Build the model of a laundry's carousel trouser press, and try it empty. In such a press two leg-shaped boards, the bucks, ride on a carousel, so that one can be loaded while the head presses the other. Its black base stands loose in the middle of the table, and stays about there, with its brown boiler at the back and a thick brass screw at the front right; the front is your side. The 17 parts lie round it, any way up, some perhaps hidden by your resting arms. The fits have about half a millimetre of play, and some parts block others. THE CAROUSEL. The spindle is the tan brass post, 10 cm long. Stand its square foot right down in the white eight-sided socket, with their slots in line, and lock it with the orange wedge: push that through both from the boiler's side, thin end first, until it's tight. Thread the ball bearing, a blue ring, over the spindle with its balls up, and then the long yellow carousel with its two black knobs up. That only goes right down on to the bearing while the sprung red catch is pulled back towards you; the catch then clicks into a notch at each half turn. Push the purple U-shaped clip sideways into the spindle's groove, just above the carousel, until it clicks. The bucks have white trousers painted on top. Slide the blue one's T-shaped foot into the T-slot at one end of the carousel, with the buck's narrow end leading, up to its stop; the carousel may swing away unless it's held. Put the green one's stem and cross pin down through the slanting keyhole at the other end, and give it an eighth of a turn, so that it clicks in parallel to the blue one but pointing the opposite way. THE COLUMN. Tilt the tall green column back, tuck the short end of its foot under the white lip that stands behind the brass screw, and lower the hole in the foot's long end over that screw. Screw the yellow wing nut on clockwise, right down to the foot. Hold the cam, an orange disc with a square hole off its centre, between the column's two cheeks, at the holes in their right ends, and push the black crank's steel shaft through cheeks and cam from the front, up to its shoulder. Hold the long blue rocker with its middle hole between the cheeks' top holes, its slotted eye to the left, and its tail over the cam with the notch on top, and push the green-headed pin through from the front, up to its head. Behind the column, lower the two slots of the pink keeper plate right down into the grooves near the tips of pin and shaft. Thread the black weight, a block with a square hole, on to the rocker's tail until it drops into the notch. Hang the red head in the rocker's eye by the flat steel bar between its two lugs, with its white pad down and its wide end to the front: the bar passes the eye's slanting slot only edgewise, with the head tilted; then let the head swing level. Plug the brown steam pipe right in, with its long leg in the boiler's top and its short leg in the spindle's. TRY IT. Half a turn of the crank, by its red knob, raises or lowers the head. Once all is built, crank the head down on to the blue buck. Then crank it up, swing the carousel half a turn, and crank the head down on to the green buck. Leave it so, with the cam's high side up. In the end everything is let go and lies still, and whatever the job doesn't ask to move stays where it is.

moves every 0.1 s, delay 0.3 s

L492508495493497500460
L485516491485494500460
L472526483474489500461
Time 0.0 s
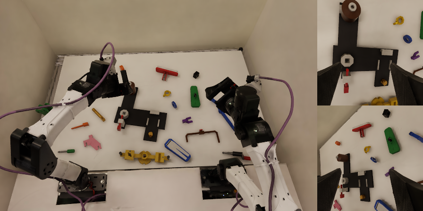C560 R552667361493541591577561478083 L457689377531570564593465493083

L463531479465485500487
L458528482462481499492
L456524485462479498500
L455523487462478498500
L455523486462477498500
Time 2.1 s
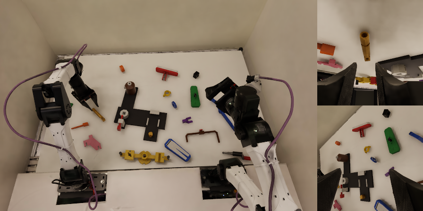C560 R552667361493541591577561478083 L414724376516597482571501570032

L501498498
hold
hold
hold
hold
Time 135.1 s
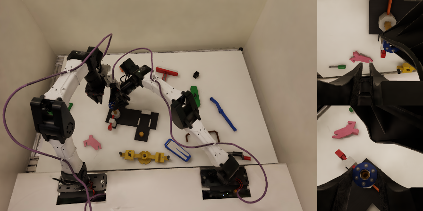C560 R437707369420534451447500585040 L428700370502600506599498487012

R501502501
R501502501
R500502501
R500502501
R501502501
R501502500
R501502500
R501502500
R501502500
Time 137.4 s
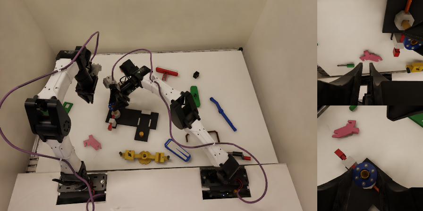C560 R437709369420534450447500585040 L418699370502600505599499488012

R500497500 L499492497
R500497500 L499492497
R500497500 L499492497
R500497500 L499493498
R500497500 L499495499
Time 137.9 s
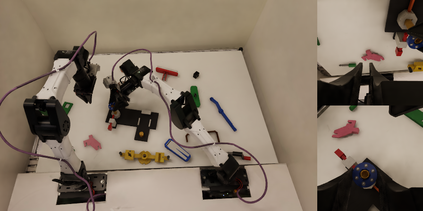C560 R437709369420534450447500585040 L416699370502600505599499487012

R500497500 L500498500
R500497500
R500497500
R500497500
R500497500
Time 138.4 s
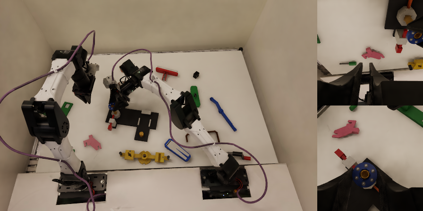C560 R437709369420534450447501585040 L416697369503600505599498487012

R499497499
R499497499
R500497500
R500497501
R500497501
R499497500
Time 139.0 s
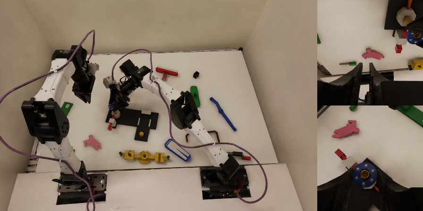C560 R437709369420534450447501585040 L416697369503600506599498487012

R499497500
R500497500
R500497501
R500497501
R500497500
R500497500
R499498500
R500502500501501500490
R501506501501501499490
R501510501502501498490
R500514502502501497490
R501518503501501496490
R503521505500500495490
R503524505500500496490
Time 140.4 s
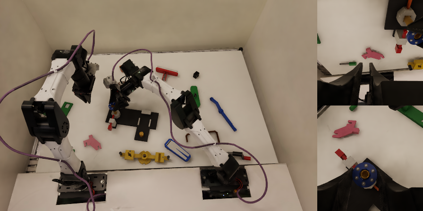C560 R437709369420534450447500585040 L416697369503600506599498487012

R502530504499500497490
R503544499497501496490
R501546497498501497490
R499536499502501498490
R499538501503502494490
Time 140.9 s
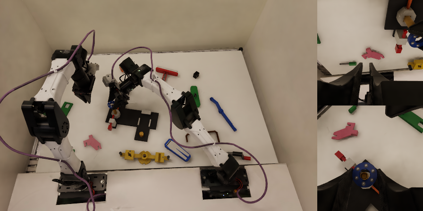C560 R437709369420534450447500585040 L416697369503600506599498487012

R501541503501501493490
R501544504500501492490
R502545504500501492490
R502547504499501493490
R502550503499500494490
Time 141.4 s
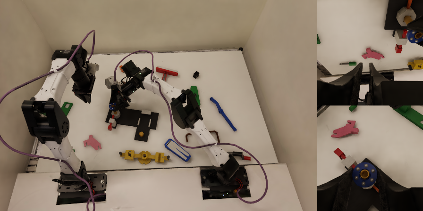C560 R437710369419532450447498585040 L416697369503600505599498487012

R502551503499500494490
R501552501499500494490
R500553500500501494490
R500553500500501494490
R500553500500501493490
R501552500500501492490
R501553501501502491490
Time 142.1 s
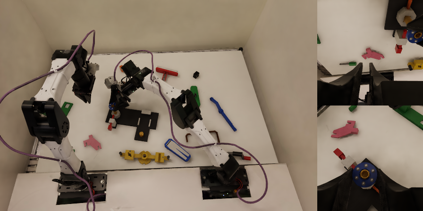C560 R437710369419530450447497584040 L416697369503600506599498487012

R501553501501502491490
R501553501501502491490
R501552501501502491490
R501552501501502490490
R501552501501502490490
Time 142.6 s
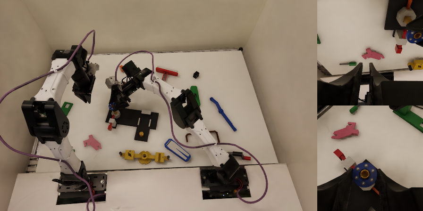C560 R437709369419528449446497584040 L416697369503600506599498487012

R501552501501502490490
R500530498501502487490
R499508496502502484490
R500512496503502484490
R501517496503500487490
R503521493502498492490
R504526493500497493490
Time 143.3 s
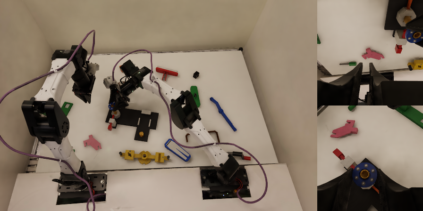C560 R436710370421537451448502586040 L416697369503600506599498487012

R505532496497498495490
R504532499496498497490
R500530499498499498490
R499527498499500500490
R499526498500500499490
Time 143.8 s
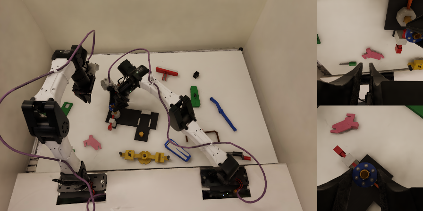C560 R437712369423541452447501585040 L416697369503600506599498487012

R499523498
R497506499
R499508499499500498490
R500509500499500497490
R501510500498499497490
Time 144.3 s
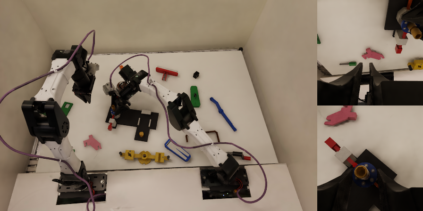C560 R437720369423542451447502585040 L416697369503600506599498487012

R501517500498500497490
R502524499498500498490
R501523499
R501514500
R501505500
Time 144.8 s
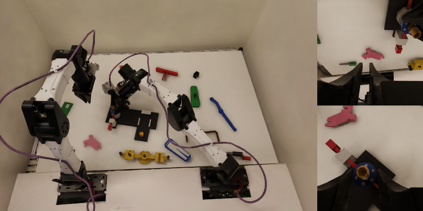C560 R437721369424542451447503585040 L416697369503600506599498487012

R501505500
R501505500
R501505500
R501505500
R501505500
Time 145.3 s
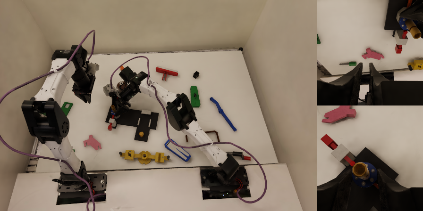C560 R437723369423541451447503585040 L416697369503600506599498487012

R501505500
R501505500
R501505500
R501505499
R501504499
R501504500
R501504500
R501504500
R501504500
R501504500
R501504500
R501503500
R500503500
R500503500
R501503500
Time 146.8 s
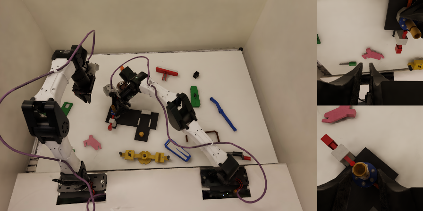C560 R437723369423541451447502585040 L416697369503600506599498487012

R501503500
R500503500
R501503500
R501503500
R501503500499500500514
R501502499499501500508
R505500502499501500507
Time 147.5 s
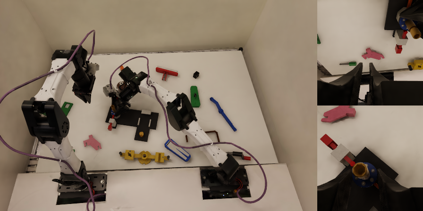C560 R437723369424542451447502585040 L416697369503600506599498487012

R507495504
R504483505500500503500
R505481503500499503500
R507480505500499503500
R509478506500499503500
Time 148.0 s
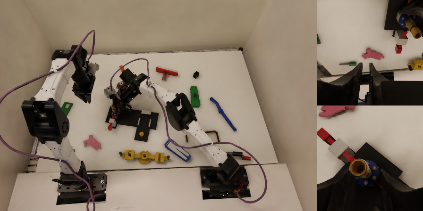C560 R438727369424544451448504585048 L416697369503600506599498487012

R511477507499500504500
R511477507499500504500
R510477507499500504500
R507477504499499504500
R506477504499500504500
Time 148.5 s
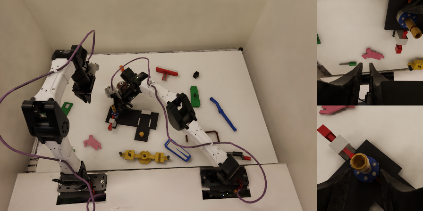C560 R440727370425545452448504585048 L416697369503600506599498487012

R505479504499500504500
R502481502500499505500
R502481502500499505500
R501481502500499505500
R501481502500500505500
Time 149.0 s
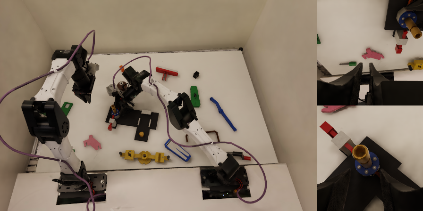C560 R441726371425545451448505585048 L416697369503600506599498487012

R500482502500500504500
R498483501501500504500
R496483500502499503500
R495484499502499503500
R496486499502499503500
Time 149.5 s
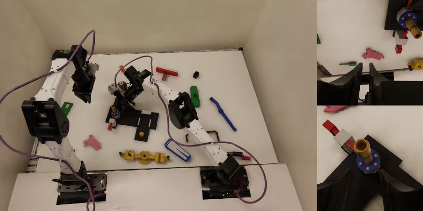C560 R443725371425543451448507585048 L416697369503600506599498487012

R496491499502499503500
R497495499
R498499499
R499505499
R500508499
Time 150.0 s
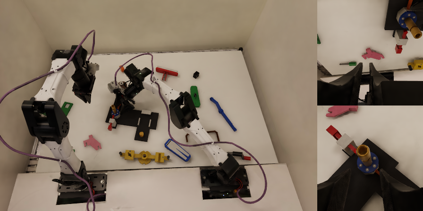C560 R442720372423542451448503585048 L416697369503600506599498487012

R501507500
R500504501
R500503501
R500503500
R500502500
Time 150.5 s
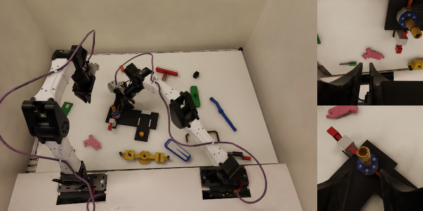C560 R442720372423541451447503585048 L416697369503600506599498487012

R500503500
R501502500
R501502500
R509497498
R518491495499499499500
R533480497497502493500
R544465504497506490500
R545471505494513481500
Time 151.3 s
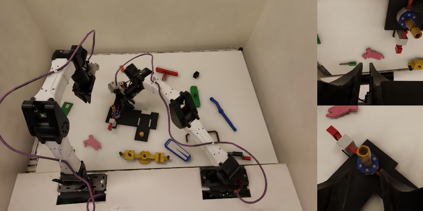C560 R444723370425542450447506584048 L416697369503600506599498487012

R543484504491518473500
R532501498489521467520
R525514492486524463520
R524521489485528461515
R522519488485530461500
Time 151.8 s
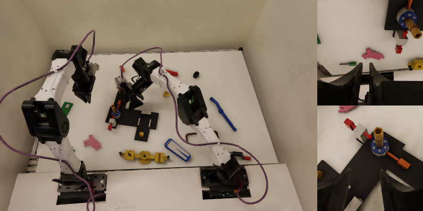C560 R456712373426551457459516590053 L416697369503600506599498487012

R520511490488532463500
R518505495492534465500
R520504497493536466500
R520504498495538467500
R520504499497540469500
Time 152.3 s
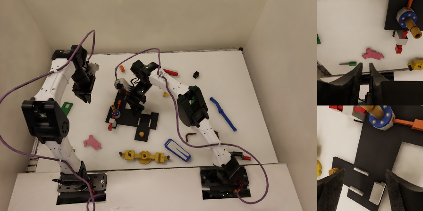C560 R462720369441573467499541591068 L416697369503600506599498487012

R520503499498541470500
R517501502501543473500
R515499506504544475500
R515499507506545476500
R514498510508545478500
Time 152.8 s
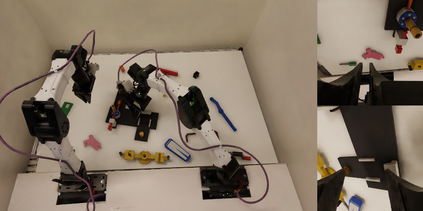C560 R469722367459589482549538579068 L416697369503600506599498487012

R513497512510546480500
R514497512512546482500
R514495514515547484500
R514493516517547486500
R513491518519545489500
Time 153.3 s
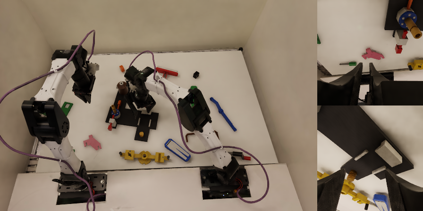C560 R473723368479598501586518547068 L416697369503600506599498487012

R512490519520544491500
R510490518520537493500
R505489518519531496500
R505495517516522497500
R507502517513517497500
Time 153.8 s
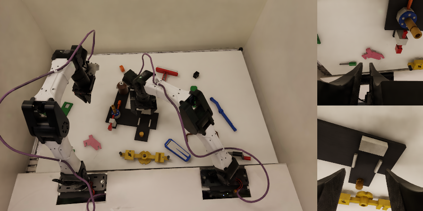C560 R477721370497598520600502504068 L416697369503600506599498487012

R510507515509512496500
R511510513507509495500
R510506512506507496500
R509504511506506496500
R508502511506505496500
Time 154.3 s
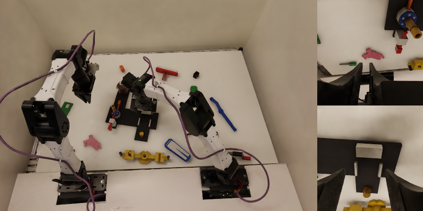C560 R478723371502596527599501489068 L416697369503600506599498487012

R507500510506505496500
R507500510506504496500
R507500510506504496500
R506500509505504496500
R506501507504503497500
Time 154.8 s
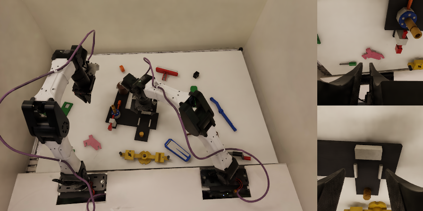C560 R478724371503596528599501488068 L416697369503600506599498487012

R504501504503502498500
R502501502
hold
hold
hold
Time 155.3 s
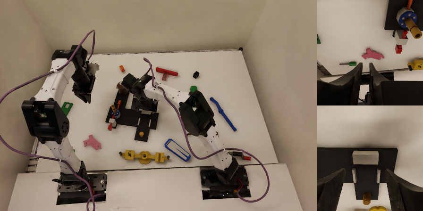C560 R480724374507594533599498484068 L416697369503600506599498487012

hold
R499503501
R500506502
R500511504
R501515504
R502517505
R502516505
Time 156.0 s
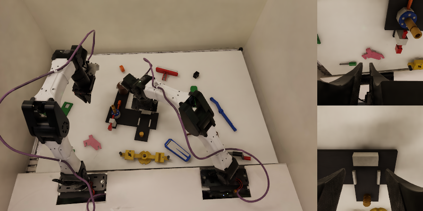C560 R480724374506594534599499484068 L416697369503600506599498487012

R503517505
R503518504
R504521504
R504522503498499498500
R505523503497499497500
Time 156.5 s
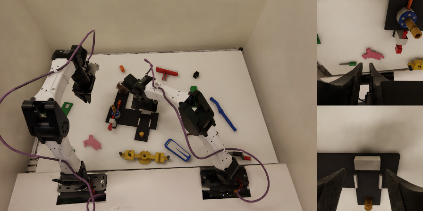C560 R479725376505594535599501483068 L416697369503600506599498487012

R504522501497499497500
R504519501497499497500
R504516501497499497500
R504516500497499497500
R505516500497499497500
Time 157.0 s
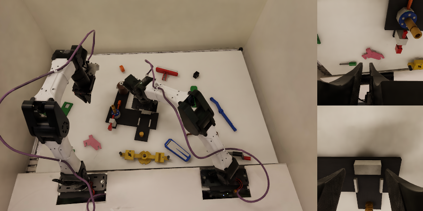C560 R479728377505593535598502483068 L416697369503600506599498487012

R505515500497499497500
R504514500497499498500
R503509500
R501503499
hold
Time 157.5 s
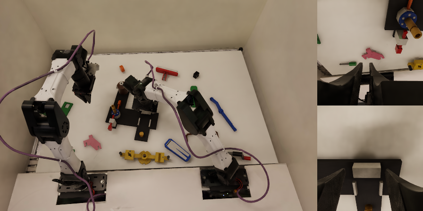C560 R480731377507594534598499482068 L416697369503600506599498487012

R498499498
R498498498
R498498498
R498498499
R499498499
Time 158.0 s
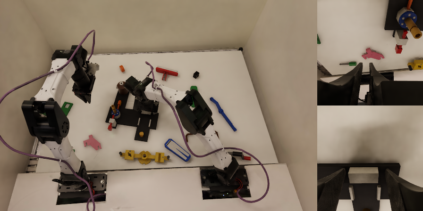C560 R481732377507594533599499483068 L416697369503600506599498487012

R499498499
R499498499
R499498499
R499498499
R499498500
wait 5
R500498500501500500469
R500498500501500500469
R500498500501500500477
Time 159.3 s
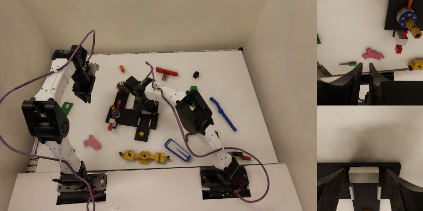C560 R481732377506594533599499483068 L416697369503600506599498487012

R502499500500500499489
R502499500500500499489
R501499500500500499489
hold
hold
R501499501
R501499501
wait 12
R501503498499500499490
R502506495498499498490
R515508494497500495490
R526509494496501492490
R534510494496501490490
R532510492496500490490
R536510492496500490490
R541510491496500490490
R544510491496500490490
R546510492495500490490
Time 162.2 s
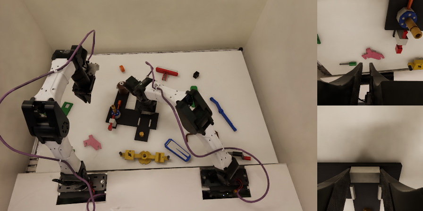C560 R480732377506594533599500484048 L416697369503600506599498487012

R542510493495500490490
R542510493495500490490
R543510493495500490490
R542510493495500490490
R542510493495500490490
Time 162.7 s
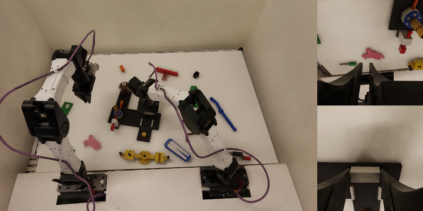C560 R483732376506594534599500484048 L416697369503600506599498487012

R542509493495500490490
R542509493495500490490
R542510493495501490490
R540509493495501490490
R539509493495501490490
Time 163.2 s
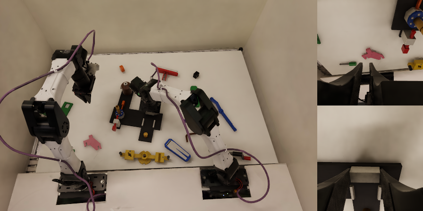C560 R486732376506594534599500484048 L416697369503600506599498487012

R538509493495501490490
R538509493495501490490
R537509494495501490490
R537509493495501490490
R537509493495501490490
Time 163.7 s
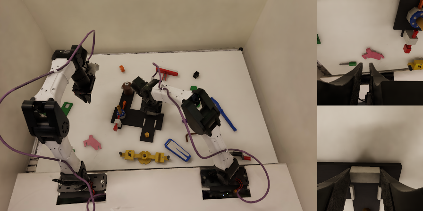C560 R487732376505594534599500484048 L416697369503600506599498487012

R537509493495501490490
R537509494495501490490
R537509494495501490490
R540509494495501490490
R543509495495501490490
R544509495495501490490
R545509495495501490490
R545509495495501490490
R544509495495502490490
R543509495495502490490
R540509495496502490490
R538509495496502490490
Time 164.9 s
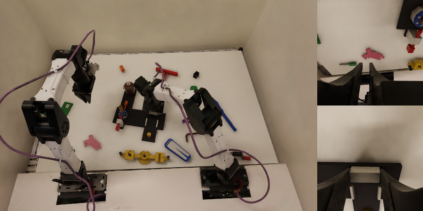C560 R490732376505594533599500485048 L416697369503600506599498487012

R538509495496502490490
R537509495496502490490
R537509495496502490490
R537509495496502490490
R537509495496502490490
R537509495496502490490
R528506496497501493490
R518504497498501495490
R509501499499500497490
R500498500501500500490
hold
R501499501
R501499501501500500516
R501499501501500500516
R501499501501500500514
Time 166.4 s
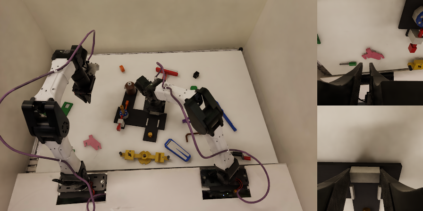C560 R491732376505594533599500485048 L416697369503600506599498487012

R498499502
R497499502
R497499502
R497499502
R497495500
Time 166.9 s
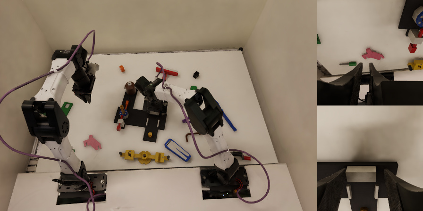C560 R492732376508594532599497484063 L416697369503600506599498487012

R498490497
R498482493
R499475490
R500474488
R499474489
